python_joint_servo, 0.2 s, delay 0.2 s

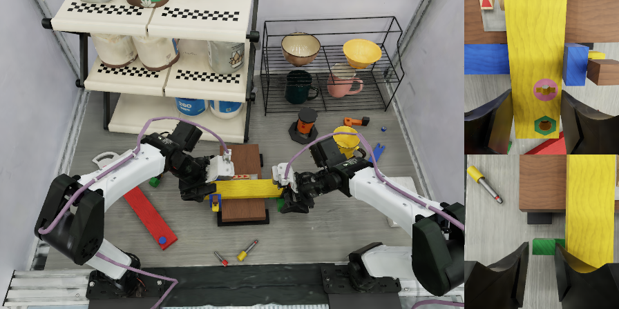R joints 23 72 39 -34 -46 -58, 184 -113 89, -2 78 -63, 100 3 -1, 29. L joints -32 87 59 -44 25 54, 234 109 86, 1 -50 -86, -100 -2 0, 50. Camera -193 21 953, 53 0 -85, -2 -100 -1
right.servo_j([0.394, 1.251, 0.687, -0.601, -0.798, -1.017])
right.gripper.move(0.029)
left.servo_j([-0.551, 1.518, 1.024, -0.771, 0.434, 0.947])
left.gripper.move(0.050)

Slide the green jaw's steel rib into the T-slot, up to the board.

right.servo_j([0.396, 1.250, 0.701, -0.595, -0.805, -1.012])
left.gripper.move(0.009)
